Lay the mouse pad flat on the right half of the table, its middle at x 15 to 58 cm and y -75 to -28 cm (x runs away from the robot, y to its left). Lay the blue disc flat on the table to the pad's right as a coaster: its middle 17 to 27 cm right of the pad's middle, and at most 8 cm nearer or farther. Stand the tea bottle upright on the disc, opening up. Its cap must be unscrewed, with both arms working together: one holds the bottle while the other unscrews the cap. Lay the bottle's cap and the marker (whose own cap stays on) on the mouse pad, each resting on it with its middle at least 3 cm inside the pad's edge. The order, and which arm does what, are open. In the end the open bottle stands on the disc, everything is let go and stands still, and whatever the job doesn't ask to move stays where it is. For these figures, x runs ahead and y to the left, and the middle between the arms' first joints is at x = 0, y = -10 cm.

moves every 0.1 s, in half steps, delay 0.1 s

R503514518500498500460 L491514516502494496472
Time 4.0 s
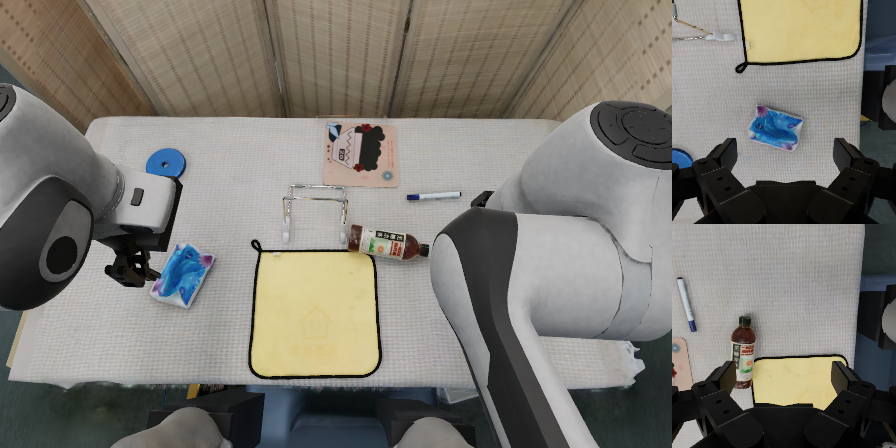C568 R552638290500600500494500400085e546554172 L429640294500600499494499400085e422554178

R506528534500498500460 L482528531504488492472
R513554565500496500463 L465554562509478484475
R520576589498494500472 L450580586511468477485
R525592609496492500481 L439600599511462473494
R530600620494492500490 L435610607511460471500
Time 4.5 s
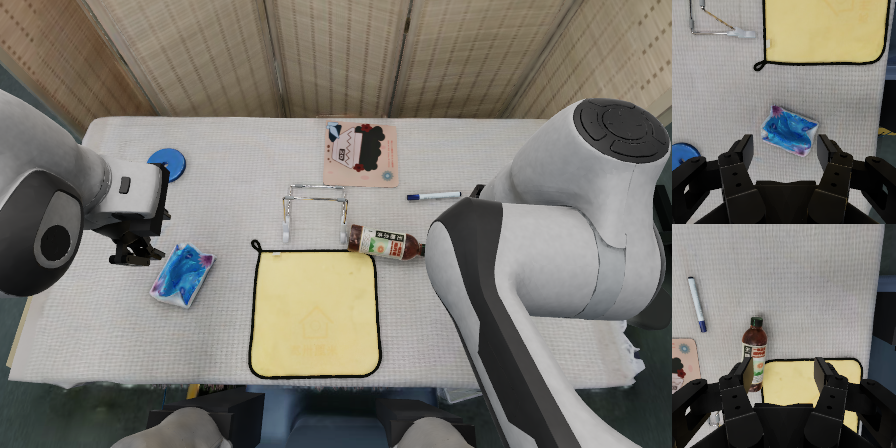C568 R553645299499600503496503400046e547551182 L424646305509599506506506400057e421551186

R532602626492490500500 L435612609511460471500
R534604628492490498500 L432612613513460471500
R534604630494490498500 L432610615513462473500
R534604632494490498500 L432606619513462473500
R534602630494490498500 L434606623513464475500
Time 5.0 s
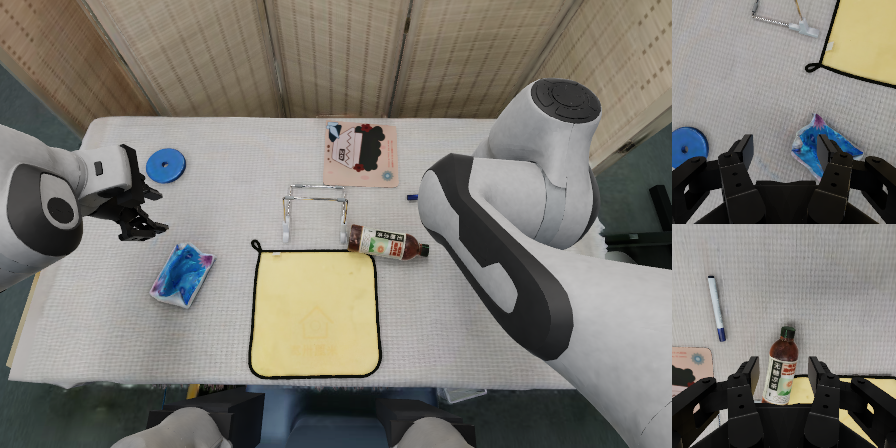C568 R557662320499600502500502400045e549547212 L412664323526594521534511407057e419547211

R534602632496490498500 L432608627513464477500
R534604632496490498500 L430610629513464479500
R534604632496490498500 L428612629513464479500
R532608628496490500500 L426614628513464479500
R530610624498490500500 L424614628513464479500
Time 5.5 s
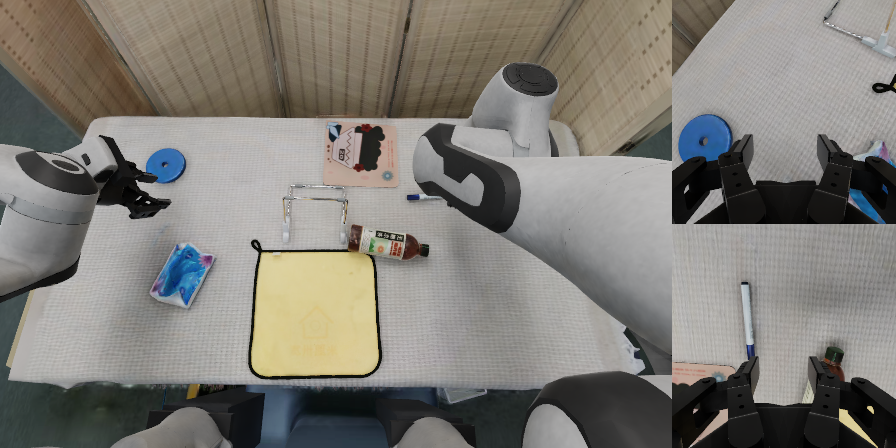C568 R562679341500600501505501400045e551553239 L401681343535586538559511420057e418552240

R523604593498492500500 L426610622513468477500
R515598563 L432604619513470475500
R508568536 L447584598513478481500
R505540520 L462564576511484485500
R503516514 L479540551506492490500
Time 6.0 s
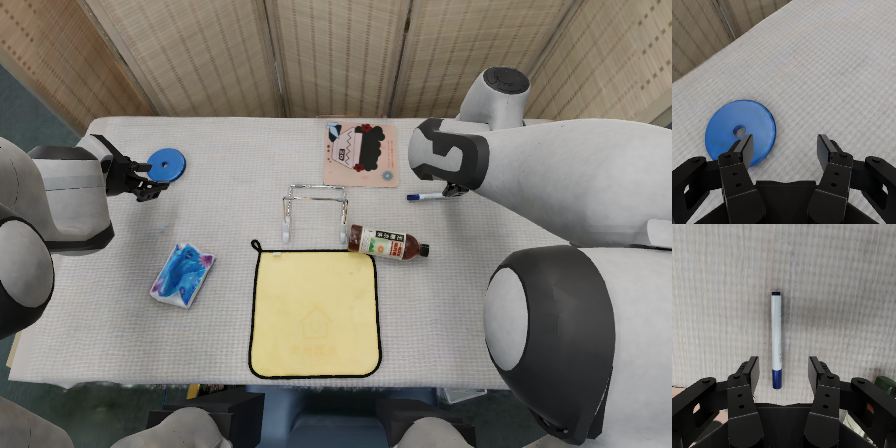C568 R564694352501600499507499400045e553562256 L390697360536579550575507434057e416564262

R502504510 L492520532506496492500
R502500506 L499506520504500494500
R502504504 L501502512504500496500
R502504502 L502502508504500496500
R502504502 L502502506
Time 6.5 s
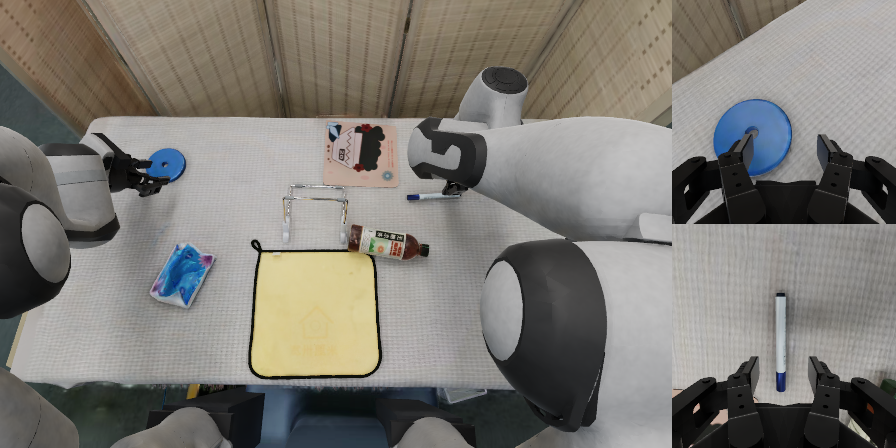C568 R564694353501600500507500400045e553563257 L389699363536578551576507435057e415568267

R502506502 L502504506
R502506502 L502504506
R502506500 L502504506
R502506500 L502504506
R502506500 L502504506
R502506500 L502504504
R502506500 L500504502
R502506500
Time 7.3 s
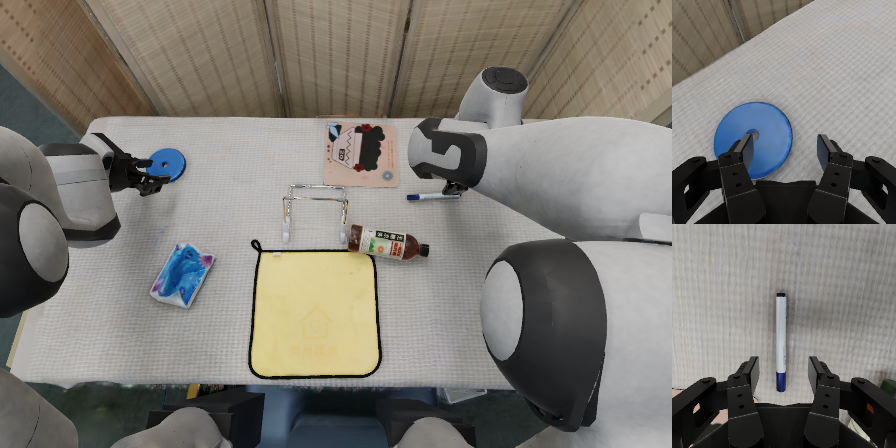C568 R565694353501600500508500400045e553563257 L389699364537577552576507436057e415568267

R500506502
R498504502
R498502502
R496500504
R496500504
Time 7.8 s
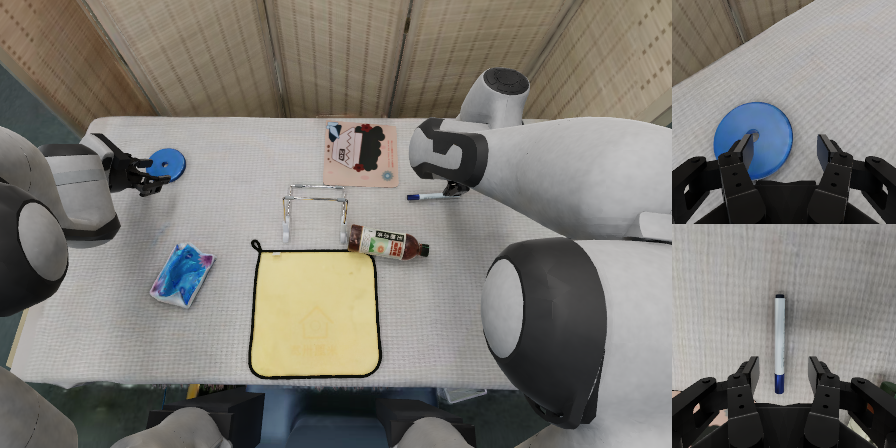C568 R565695353501600500508499400045e553564257 L389700364538576553576507436057e414568267

R496500504
R496500504
R496500504
R498500504
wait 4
R496524502 L505514514
R496546502 L509528528
R496566504 L512542541
R496574504 L512548543
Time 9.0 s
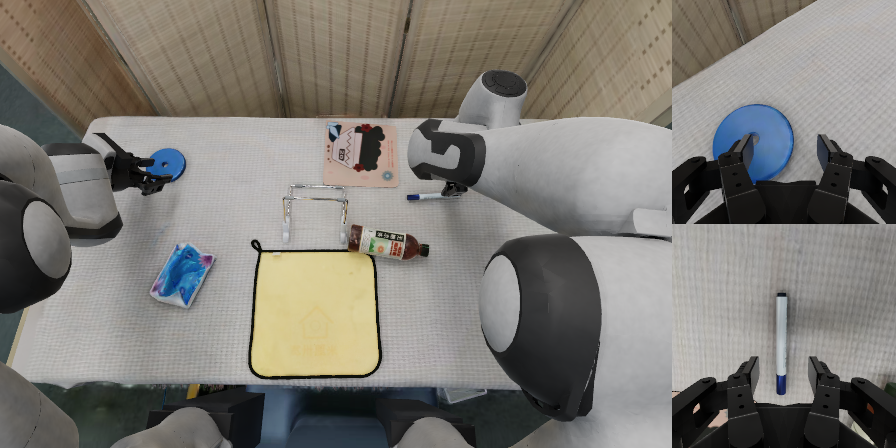C568 R564698353500600500508500400045e553565259 L390701366538576553576507436057e414570269

R498564506 L508544538
R498552508 L503536530
R500540508500502500500 L497524522
R500532508 L495516516
R500522506 L496510510
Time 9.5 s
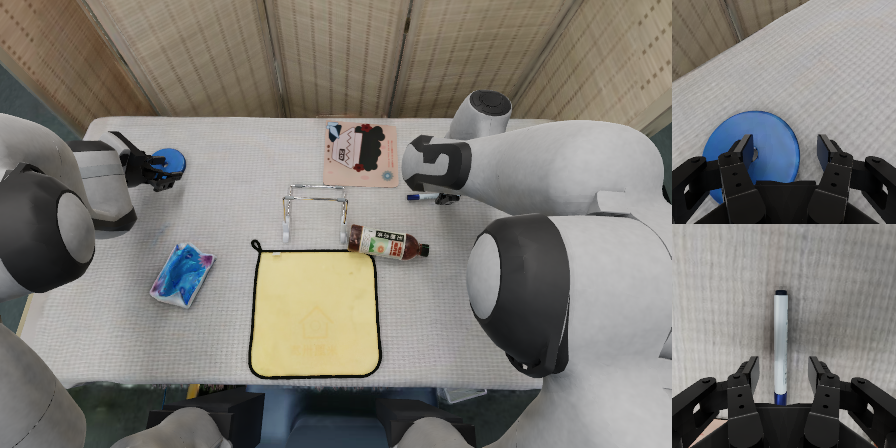C568 R564709353500600499508499400045e553570265 L392708371539576552576506435057e414576274

R500520506 L496510506
R500518506 L496512504
R498514504 L496512502
R498516504 L496510502
R498516502 L496506502
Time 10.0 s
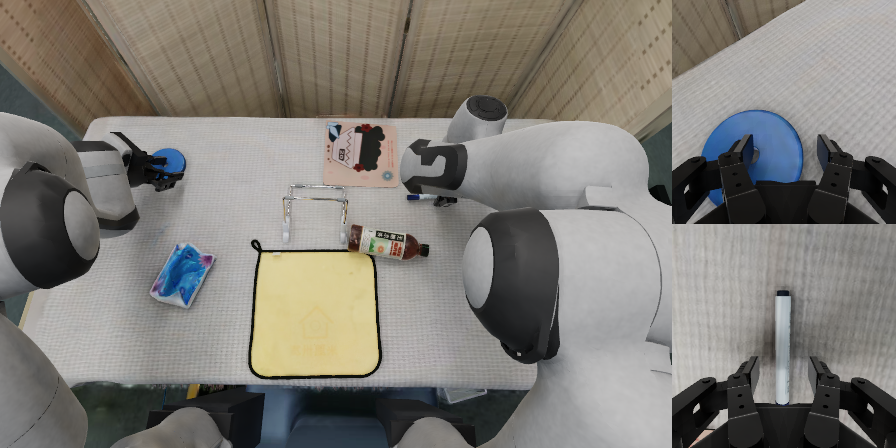C568 R564713353500600499508499400045e554573267 L392709372539576553576506435057e414577275

R500514502 L496502502
R500510502 L496500502
R500506504 L496500502
hold
hold
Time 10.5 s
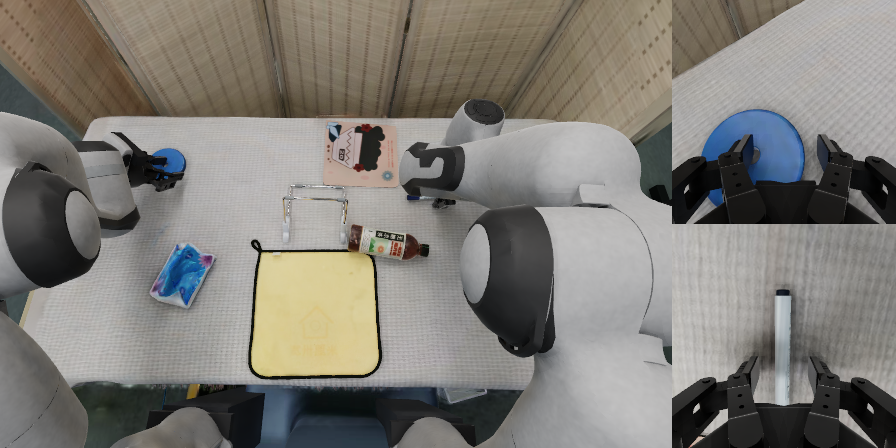C568 R564715353500600499508499400045e554574268 L392710372539576553576506435057e414577276

hold
hold
hold
hold
hold
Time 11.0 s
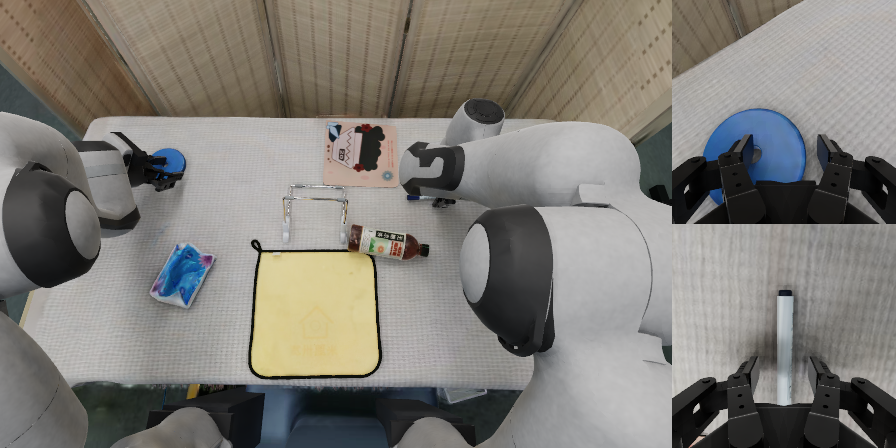C568 R564714354500600499508499400045e554574268 L391710372538576553576507436057e414577276

hold
hold
R500500498500502500460 L500504500
R500500498500502500460 L500506500
R500500498500502500460 L500510500
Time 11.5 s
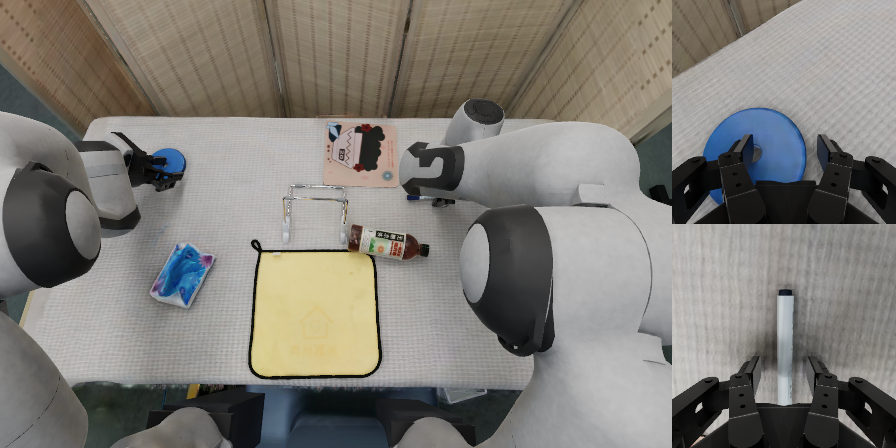C568 R564715354500600499508499400033e554574268 L391710372538576553576507436057e414578276

R500498498500500500467 L500512500
R500500498500500500476 L500512502
R500500498500500500485 L498512502
R500502498500500500487 L498512504
R500500498500500500487 L498512504
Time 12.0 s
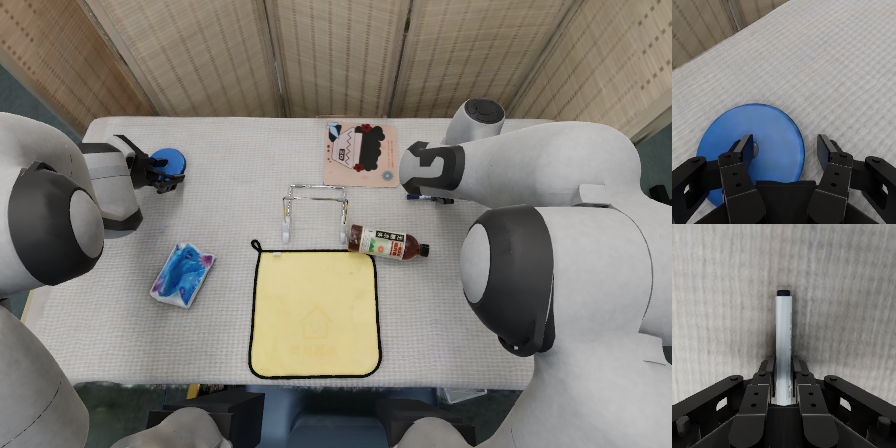C568 R564714354500600499507499400013e554574268 L391712372538577552576507435057e414579277

R500490498500500500487 L498508502
R500478498 L498506502
R498450498 L496504500500500500494
R496422498 L496504500500500500494
R474414509498512500490 L498504500
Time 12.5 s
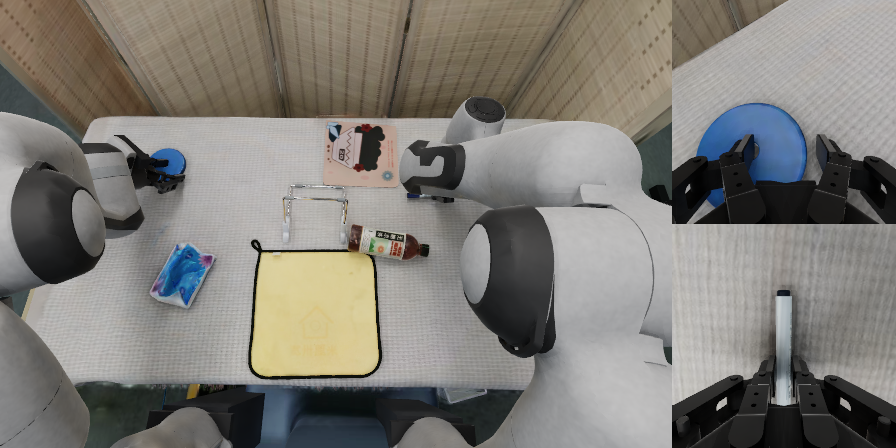C568 R564712355500600501507501400013e553573267 L391712372537576553576507436051e414579277

R451416518498524500490 L502506498
R445436517496526500490 L502506498
R433460525496530500490 L502506498500500498494
R427480528494536500490 L502504498500500498494
R435490529494534498490 L502506496
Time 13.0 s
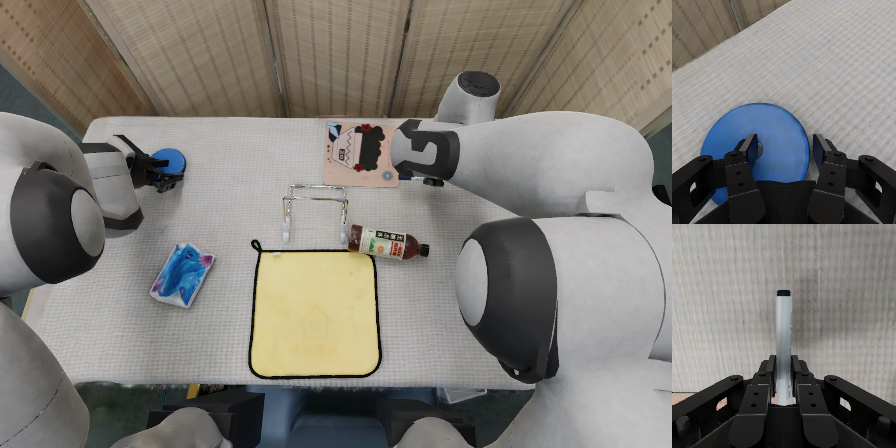C568 R554701361499600502491502400013e550570265 L391712373537576553576508436046e414579277

R434496539494536498490 L504508494
R434500545494540498490 L504506494
R442502545496538498490 L504506494
R440502549496538496490 L504506494498500498460
R435502551496540496490 L504506494498500498460
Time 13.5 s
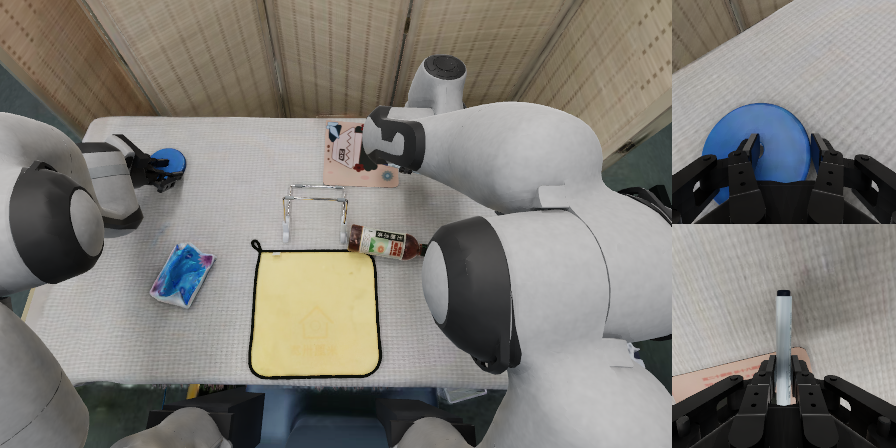C568 R540701369498600502467501405013e544574268 L391712373537576553576508436045e414579277

R442500547494536496490 L504506494498500498460
R438500549494538496490 L504506494
R435500553494540496490 L504506494
R442500549496536496490 L504506494
R437506551496536496490 L504506494
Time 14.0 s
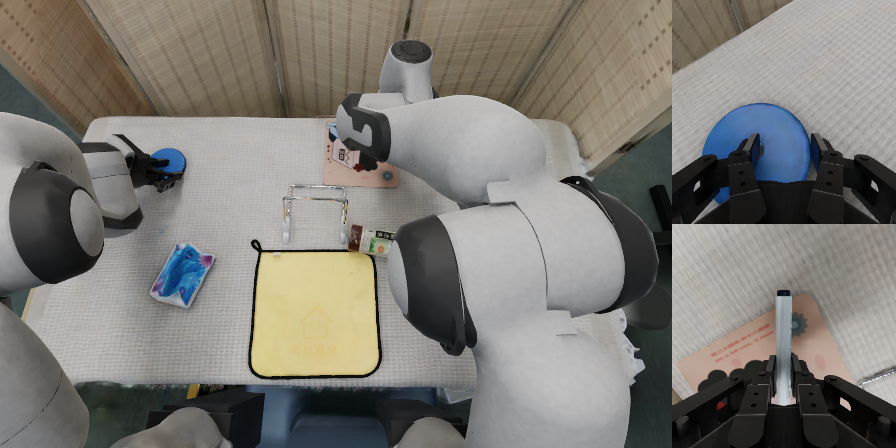C568 R527701377498600501445500416013e537581273 L391712373537576553576508436045e414579277

R435514553496538496490 L504506494
R452514544496530496490 L504506494
R468534532496520494490 L504482494
R487552521496512494490 L504460494
R499552512496508494490 L506436492
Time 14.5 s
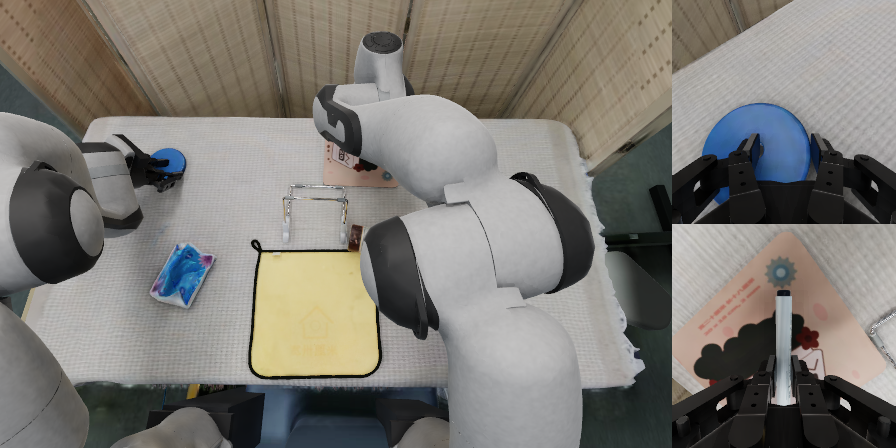C568 R517705384498600500432499427013e533589277 L391712373537576553576508436045e414578276

R506546508498504496490 L510414491
R506534508 L527400479496500498460
R504524510 L544392468496500498460
R504512510 L542414466496498498460
R504504510 L556422457
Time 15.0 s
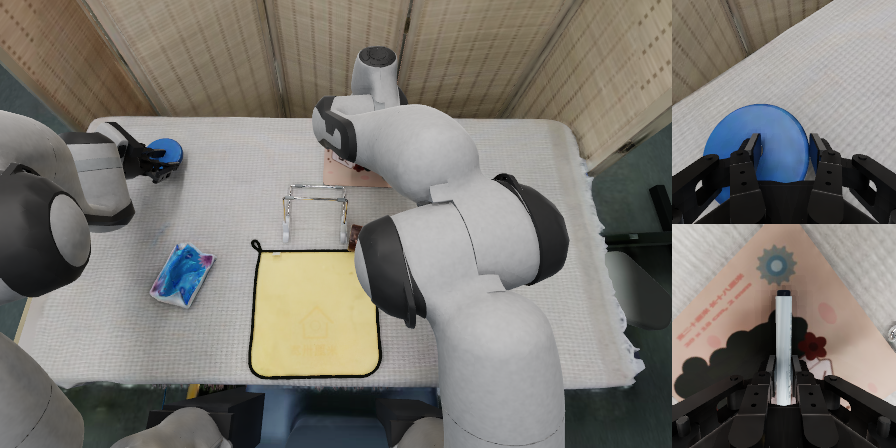C568 R517714384498600499430498428013e532594280 L394699374538575554575509435043e415572271

R504498508 L567430449494498498490
R504498508 L577430446494498498490
R504500506 L585426444494498498490
R504498506 L589422442494498498490
R504500506 L587420442
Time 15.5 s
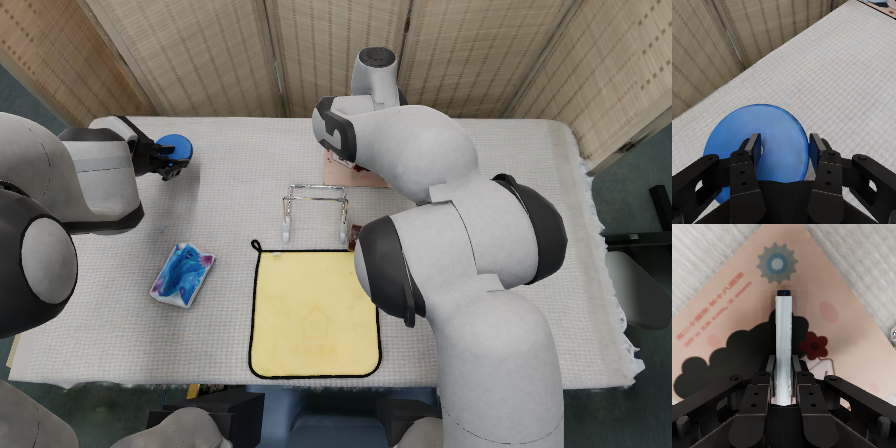C568 R517714384498600499430498428013e532595280 L406691369538576554575509435043e420564263

R504498506500500496523 L585420440
R504498506500500496523 L583422440
R504498506500500496523 L581424440
R506498506500500496515 L581424440
R506498504500500496506 L581426440
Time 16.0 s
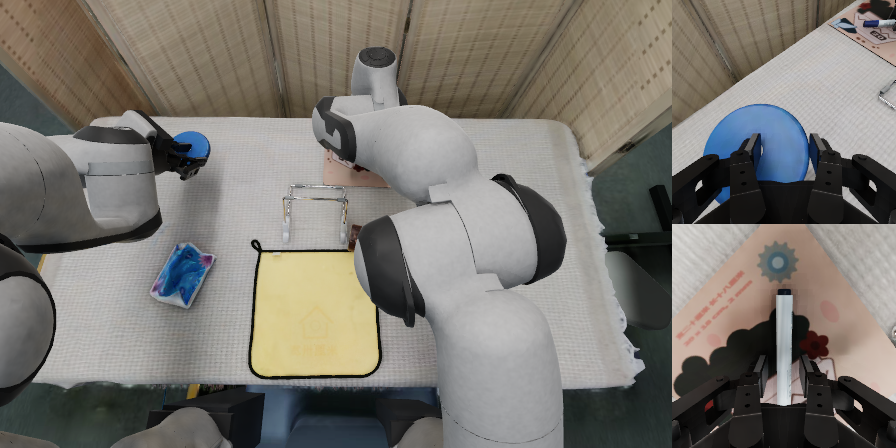C568 R517714384498600499430498428036e532595280 L420680364538576553575509435043e424557251

R504496502 L581426440
R502470502 L587422436
R500444502 L595418435
R480434503500484496521 L583426438
R460432500498470496521 L567436445
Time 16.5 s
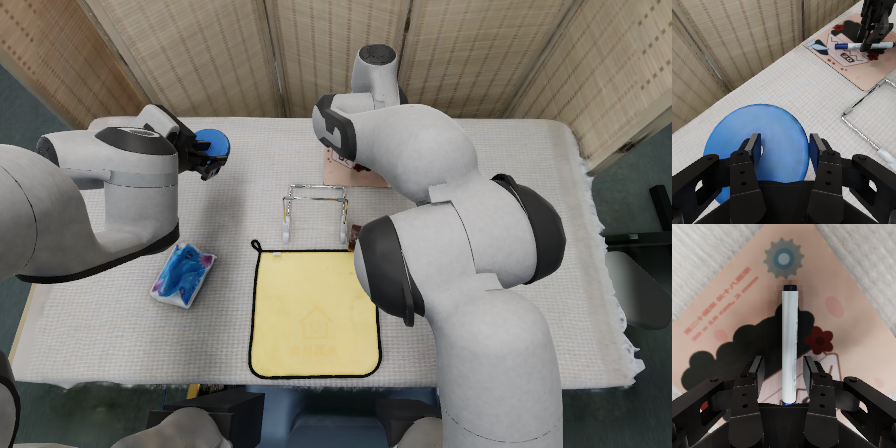C568 R516711386498600501431499428039e531595280 L437669358538576553575508435043e426551240

R440450497498456496518 L536458456
R430472499496446494509 L514474465
R426490500496442494500 L501486472
R428500504496440492500 L499490476
R429508511498438494500 L499490478
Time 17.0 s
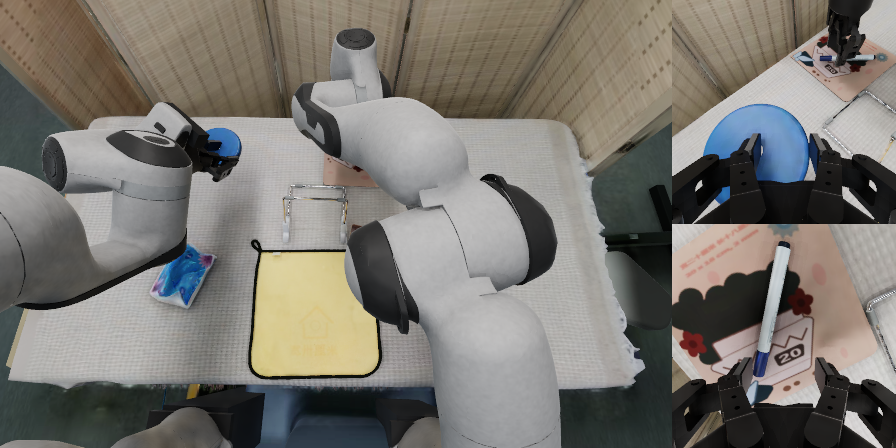C568 R502705387497600500453499412056e528595279 L441665355538576553575508435043e427549234

R431510515500438494500 L501488480
R435512517500440494500 L501488480
R441510517500446492500 L501488480
R455506516498456492500 L501488480
R465510514500464492500 L501488480
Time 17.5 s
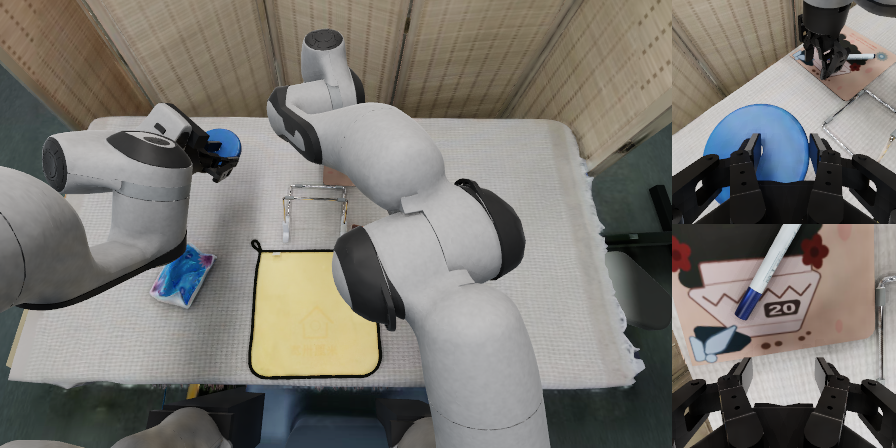C568 R489707388497600500484499401056e525602281 L441665355538576553575508435043e426549234

R477514513500470494500 L501488480
R485518511500474494500 L501488482
R492514508498480494500 L501490486
R498512506498486492500 L500494492
R502510504498490492500
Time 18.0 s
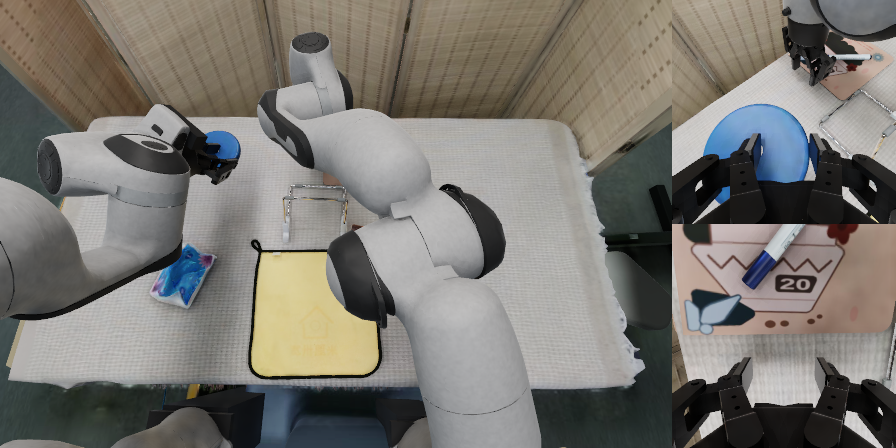C568 R484711390497600500495499400056e523608282 L441663352538576553576507435043e426549232

R504512502500490492500
R504514502500492494500 L500504504
R504514500500492494500 L500504504
R504508502500492494500 L500502504
R504502504502492494500 L500502504
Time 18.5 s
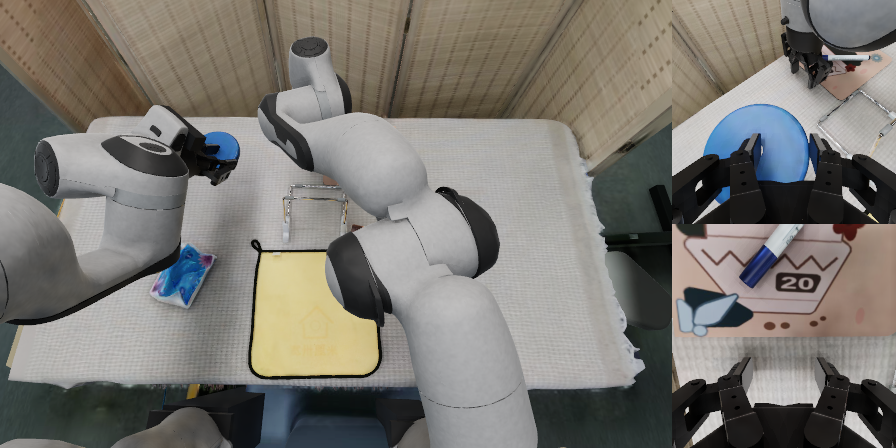C568 R485714389498600499496499400056e523611283 L441663352538576553576507436043e426548231

R504498504502492494500 L500502504
R504494504502492494500 L502502504
R504494504502492494500 L502502504
R504494504502492494500 L502502504
R504496504502492494500 L500502504
R504496504502492494500 L500502504
R502496502500494496500 L500502504
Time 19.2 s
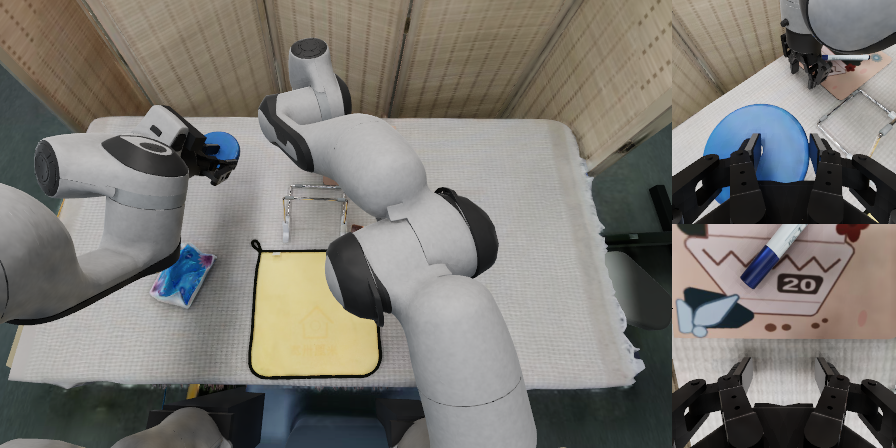C568 R485714390499600499497499400056e523611283 L441663352538576552576507435043e426548231

R500496502500496496500 L500502504
L500502504
L500502504
L500502504
L500502504
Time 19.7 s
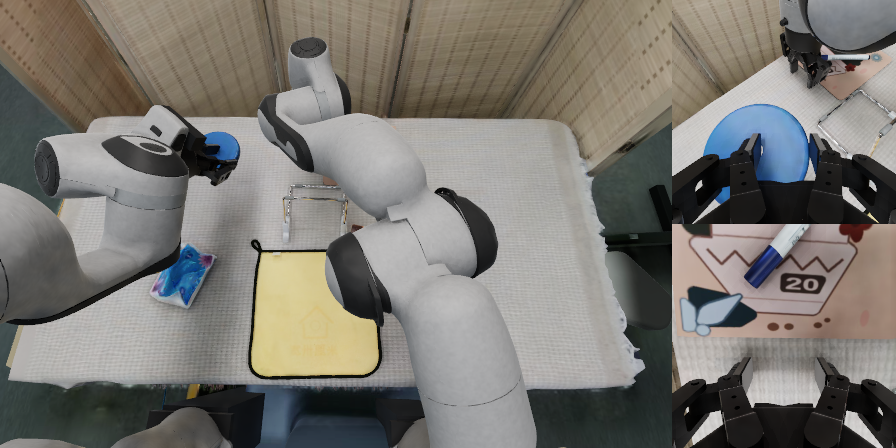C568 R485714390499600500497500400056e523611283 L441663352538576552576507435043e426548231

L500502504
L500500504
hold
hold
hold
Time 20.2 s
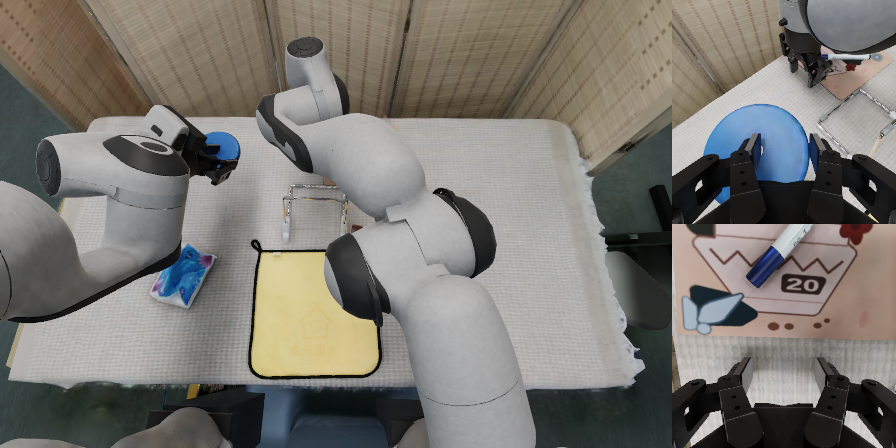C568 R485713390500600499499499400056e522612283 L441663352538576552576507435043e426549231

hold
R502504500
R502510502500500504500
R502514504
R502516506502502508500
R500516508502502510500
R498516510502502510500
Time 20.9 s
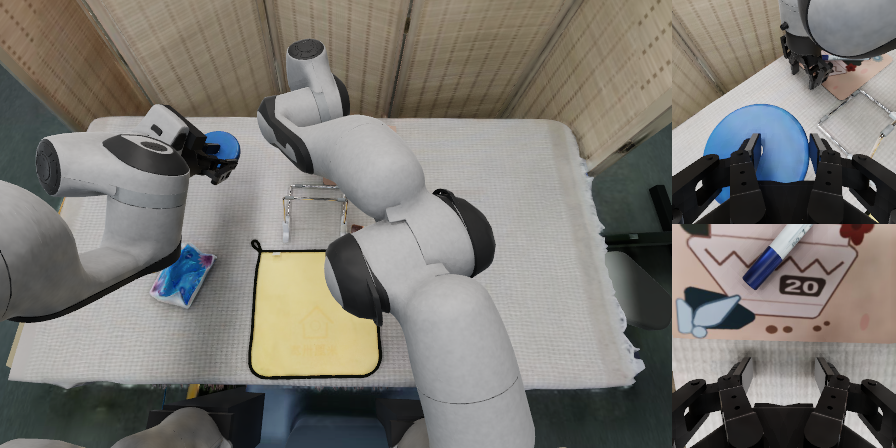C568 R485715390500600499498499400056e523613283 L441663352538576552576507435043e426549231

R497516512501502512500
R497518512501502512500
R499518512502502510500
R504516510502502506500
R510516508502500502500
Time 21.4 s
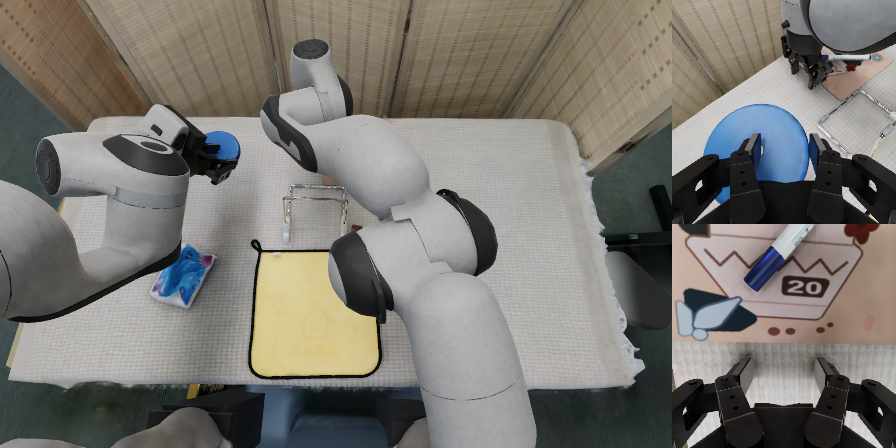C568 R485716390498600499498498400056e524613284 L441663352538576552576507435043e426549231

R516516507502500500500
R526514507502502496500
R536514508502502494500
R548512510502504494500
R556506509502506496500
R560508507502508496500
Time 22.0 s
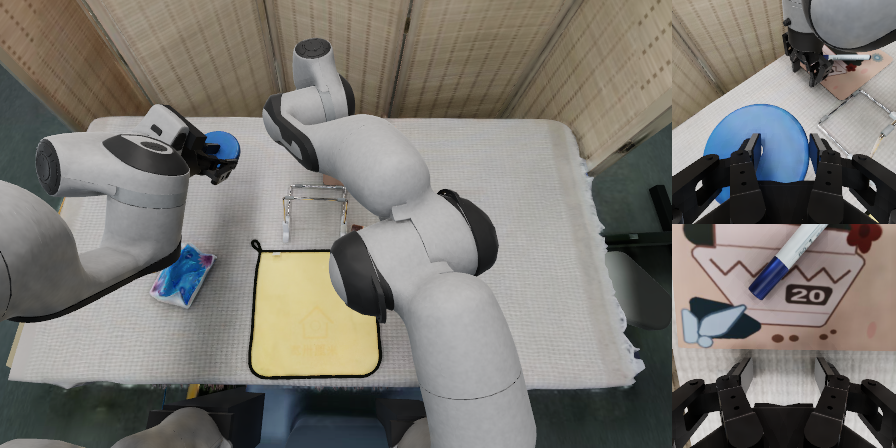C568 R488715392499600499497499400056e525614284 L441663352538576552576507435043e426549231

R562508505500508498500
R562510503500510498500
R562504499500510498500
R562502497500510498500
R560498495500510500500
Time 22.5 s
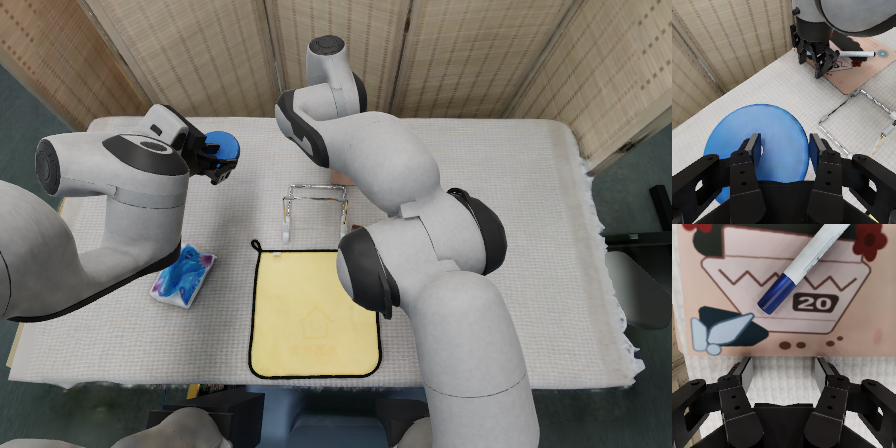C568 R496716394500600499493499400056e527613285 L441663352538576552576507435043e426549231

R560494493500510500500
R561494491500510500500
R559494489500510500500
R555496489502510500500
R553492489502510500500
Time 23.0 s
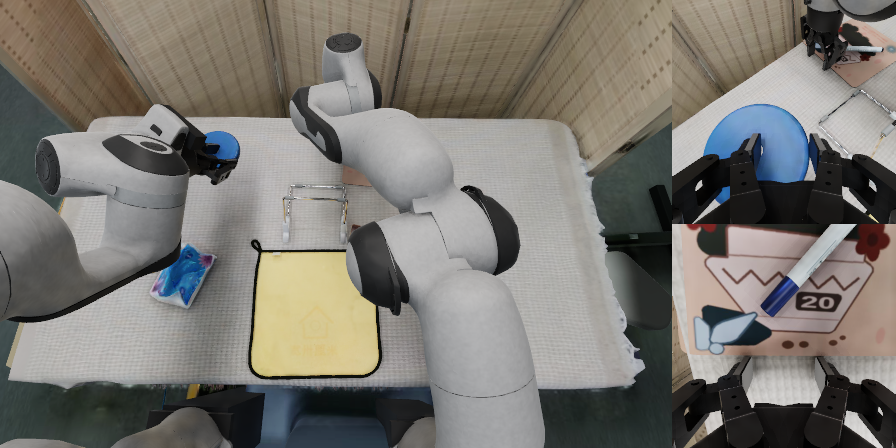C568 R505715395501600499489499401056e530612285 L441663352538576552576507435043e426549231

R553490489502510502500
R553486487500512502500
R553490487500512502500
R551492486500512502500
R549494486502512502500
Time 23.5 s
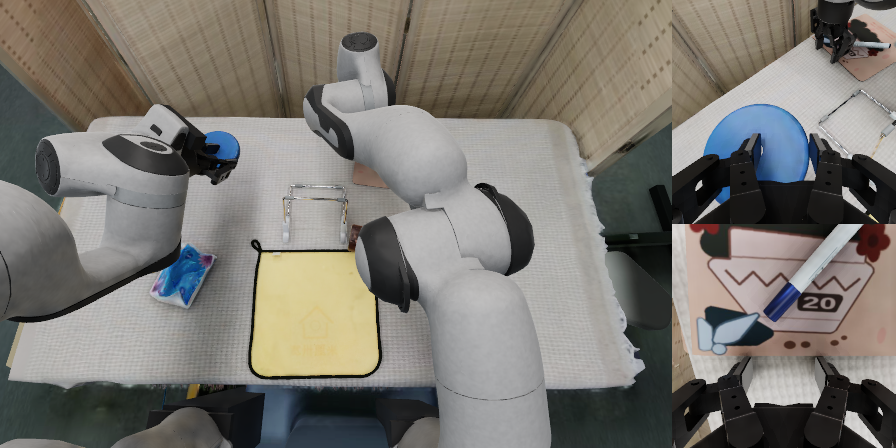C568 R513715395502600499485499401056e533609285 L441663352538576552576507435043e426549231

R547496486502512504500
R547498484502512504500
R549498482502514504500
R551498482500514504500
R553500483500514502500
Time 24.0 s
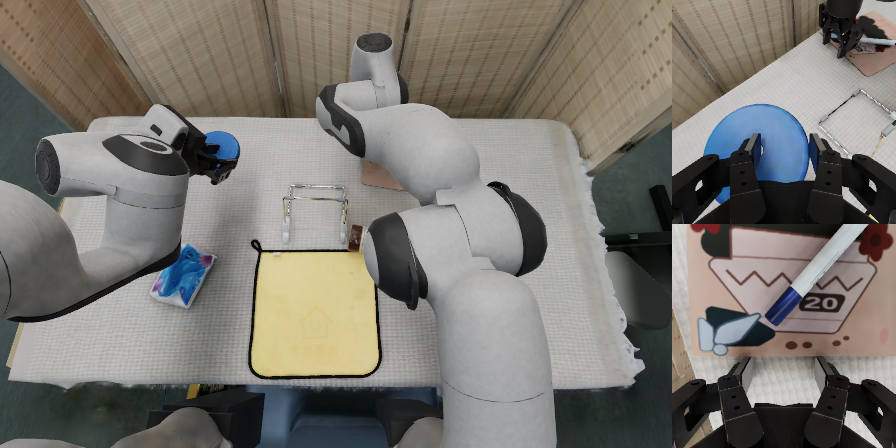C568 R520716395501600499481499402056e536608285 L441663352538576552576507435043e426549231

R553496483500514502500
R553498481502514502500
R553498479502514502500
R553502479502514504500
R555502477500514502500
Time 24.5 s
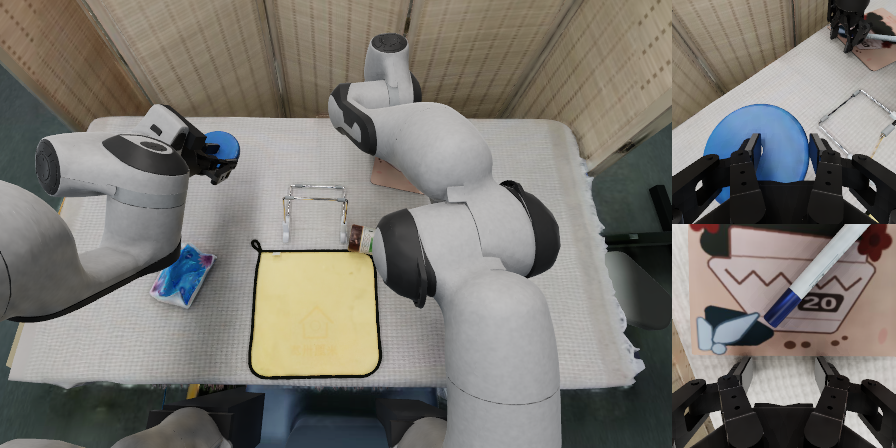C568 R527716395501600499477500403056e539606285 L441663352538576552576507435043e426549231

R555502477500514502500
R557504477500514502500
R557504477502512502500
R557504477502514502500
R559502475500514502500
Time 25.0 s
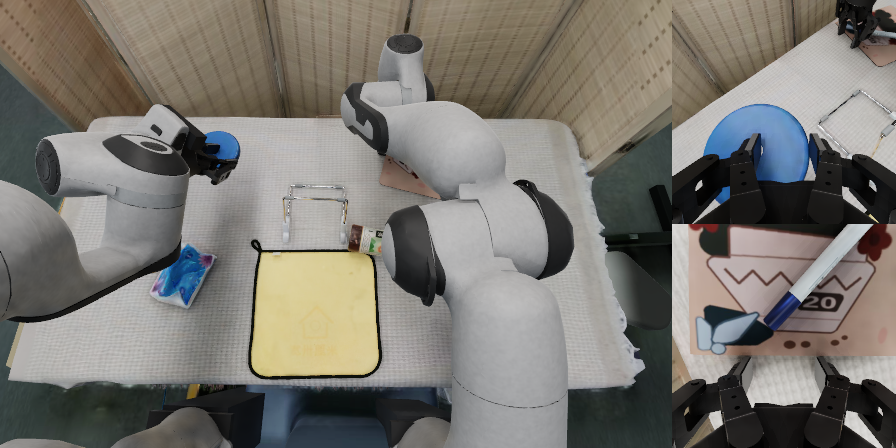C568 R534716394501600499472500404056e541604285 L441663352538576552576507435043e426549231

R559502473500514502500
R557500473500510502500
R556500471500508502500
R541500472502506502500
R531502476
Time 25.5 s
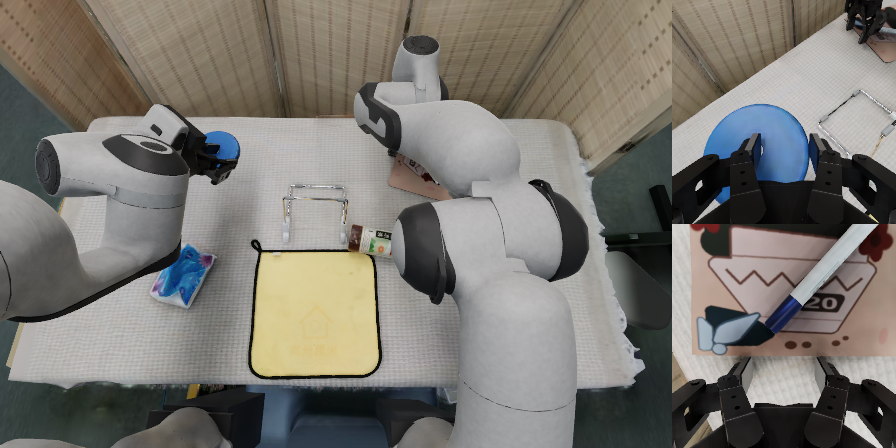C568 R542716393501600499468499405056e544603285 L441663352538576552576507435043e426549231

R509502480
R493502486
R493472486
R491444488
R502418492502516502500
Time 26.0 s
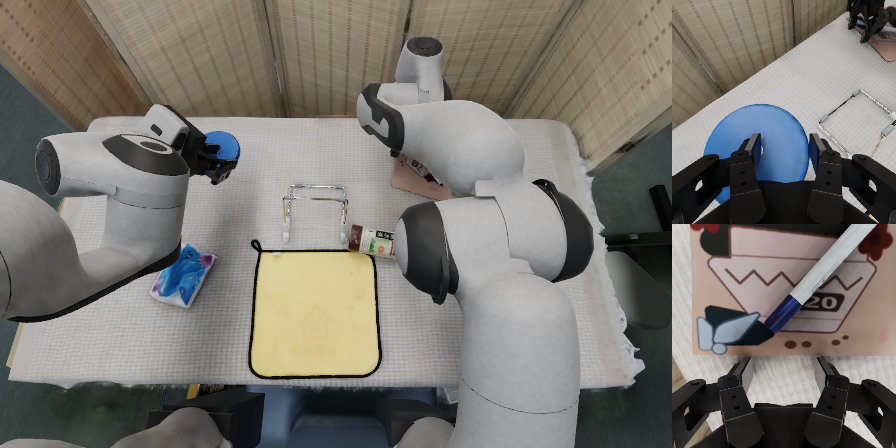C568 R542715393501600500469500405056e544601284 L441663352538576552576507435043e426549231

R518402493502530502500
R534414494502546504500
R544434496504554504500
R546456496504558506500
R546472496504560506500
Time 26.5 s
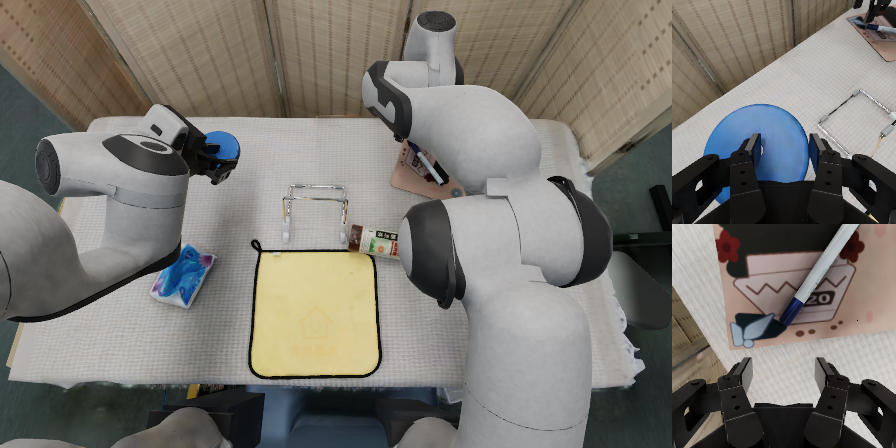C568 R547701396501600503449503414056e545596282 L441663352538576552576507435043e426549231

R546476498504560506500
R546474502506560506500
R546468506506562506500
R544464510508562506500
R543466512508560506500
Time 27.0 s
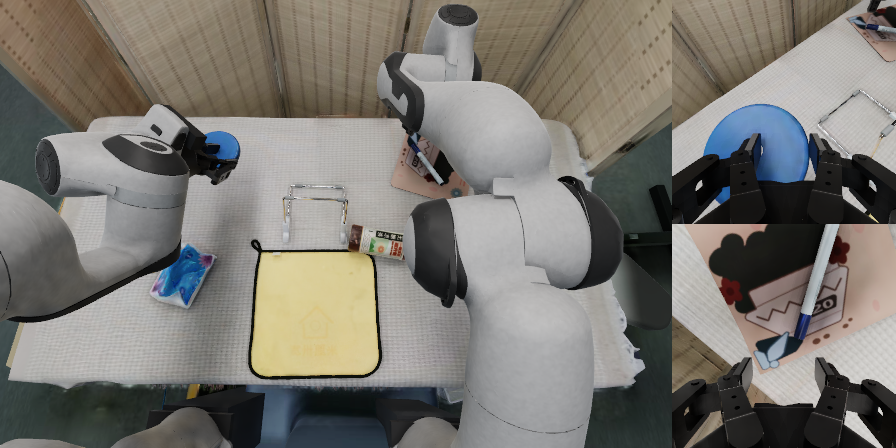C568 R555698398501600505423504436056e546595282 L441663352538576552576507435043e426549231

R538470510508554506500
R532476508508546506500
R526480505506540506500
R522482505506534506500
R520482507506530504500
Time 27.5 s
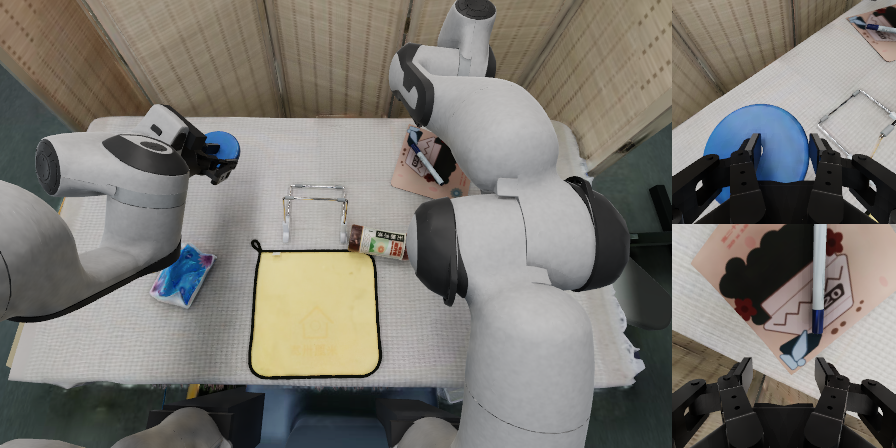C568 R561695400501600507410504458056e547595282 L441663352538576552576507435043e426549231

R520486507506528504500
R518488505506526504500
R518490505506524504500
R518490505506524504500
R514492505504520504500
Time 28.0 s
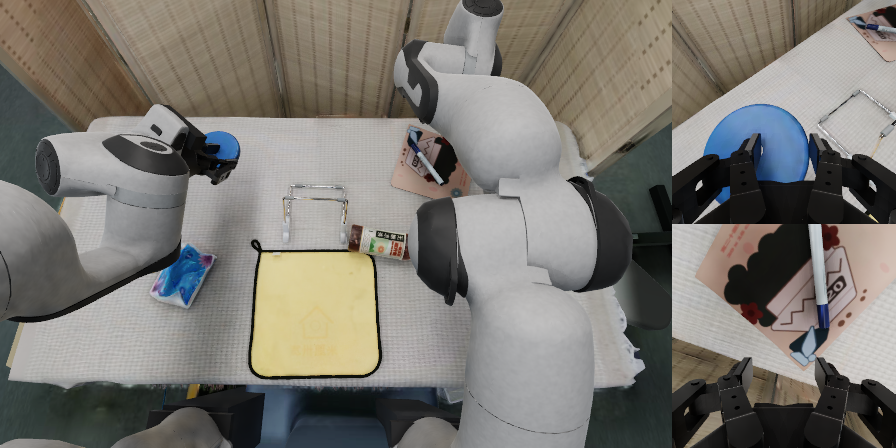C568 R563694401501600509405504468056e547595282 L441663352538576552576507435043e426549231

R510496504504514504500
R506498504504510504500
R506500502504510504500
R500500500500500500500
hold
hold
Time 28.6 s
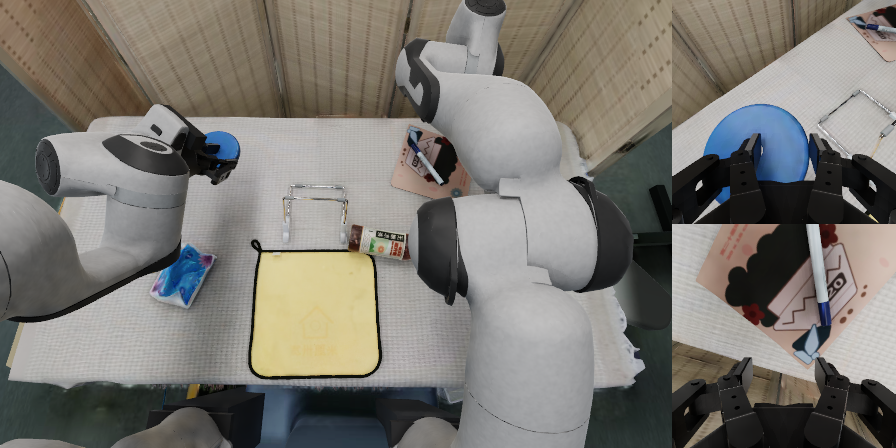C568 R563694401501600509405504471056e547595282 L441663352538576552576507435043e426549231

R504498500
R508498498
R508498498
R508498498
R506498498
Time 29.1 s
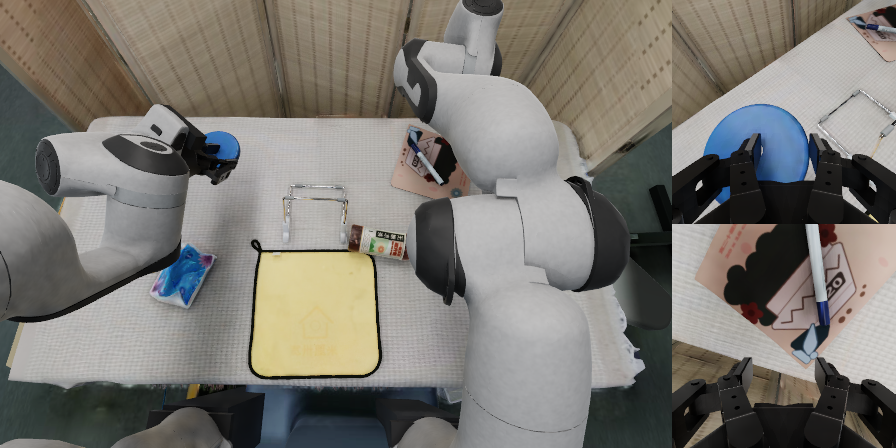C568 R563694401502600509405504470056e547596282 L441663352538576552576507435043e426549231

R506498498
hold
hold
hold
hold
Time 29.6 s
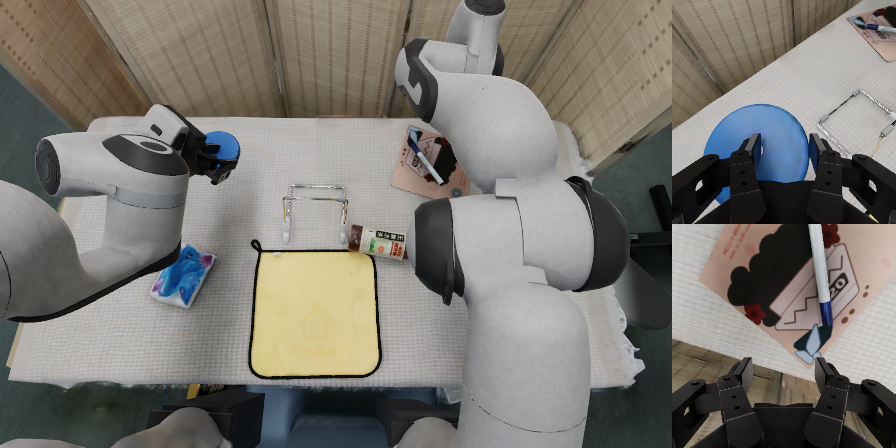C568 R564693401502600509405504471056e547596282 L441663352538576552576507435043e426549231

hold
hold
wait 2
R506506502502510500500
R514512507502518502500
R523522513506534502500
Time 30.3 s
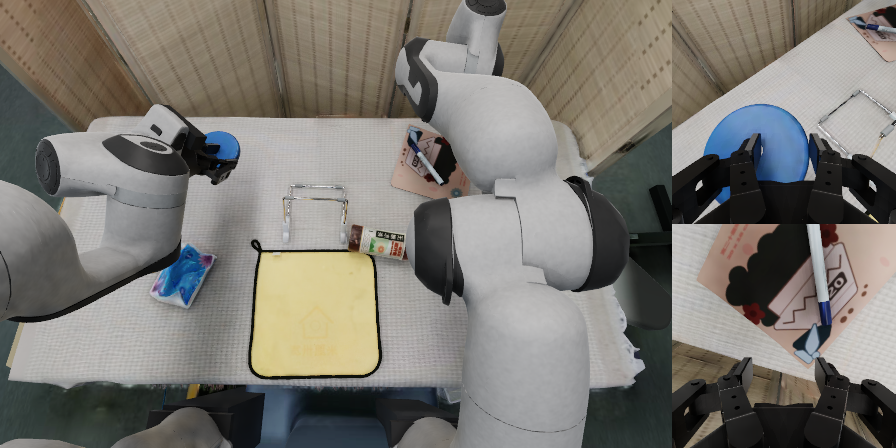C568 R564694401501600509404503473056e547596282 L441663352538576552576506435043e426549231

R533530522508546502500
R538534532510554500500
R540536538512558501500
R538536542514558501500
R538536544514558501500
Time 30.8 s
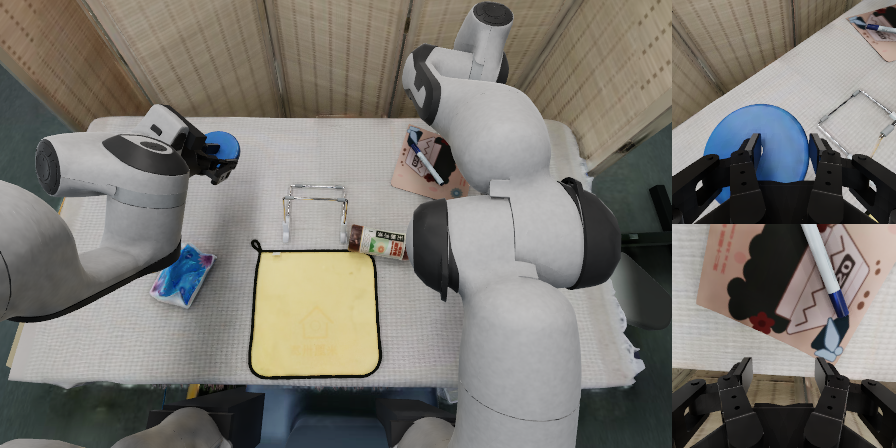C568 R571699403502599511400502502056e548601284 L441663352538576552576506435043e426549231

R538538544514558501500
R536538544514554501500
R526530537512540501500
R518530531510530500500
R513530527508522500500
